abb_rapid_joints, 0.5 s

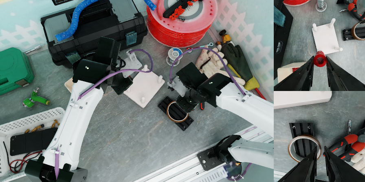R joints 14 80 48 -49 0 -9, 245 -244 54, 14 3 -99, 38 -92 3, 19. L joints -38 131 129 -66 14 34, 389 -54 141, 13 -42 -90, -97 -26 -2, 29. Camera 142 11 753, 29 -13 -95, -39 -92 0
T_ROB_R: MoveAbsJ [14.0,80.1,48.4,-49.2,0.0,-8.8], vmax, fine, tool0;
T_ROB_R: g_MoveTo 19.5;
T_ROB_L: MoveAbsJ [-38.3,131.1,128.9,-66.1,14.2,34.3], vmax, fine, tool0;
T_ROB_L: g_MoveTo 29.4;

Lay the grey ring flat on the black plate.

T_ROB_R: MoveAbsJ [11.6,75.0,59.7,-62.3,-4.4,-17.5], vmax, fine, tool0;
T_ROB_R: g_MoveTo 29.7;
T_ROB_L: MoveAbsJ [-38.7,131.2,127.7,-65.6,14.1,34.3], vmax, fine, tool0;
T_ROB_L: g_MoveTo 0.0;
